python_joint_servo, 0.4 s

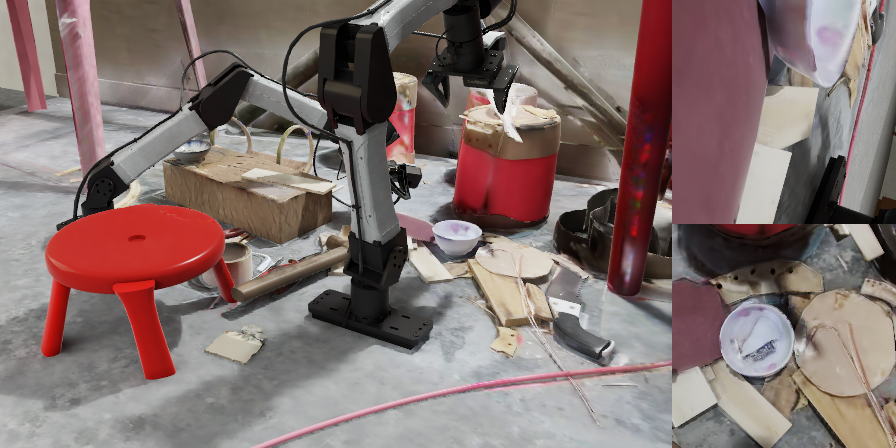R joints -12 77 99 -84 -5 -11, 276 -353 312, 47 -1 -88, 0 -100 1, 98. L joints -45 148 121 -29 57 -40, 313 -199 67, -38 -81 -45, -16 -43 89, 84. Camera -866 -771 603, 78 48 -40, 52 -85 0
right.servo_j([-0.208, 1.344, 1.720, -1.464, -0.090, -0.197])
right.gripper.move(0.098)
left.servo_j([-0.782, 2.583, 2.105, -0.512, 0.992, -0.701])
left.gripper.move(0.084)

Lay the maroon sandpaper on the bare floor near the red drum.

left.servo_j([-0.780, 2.584, 2.118, -0.526, 1.002, -0.691])
left.gripper.move(0.019)
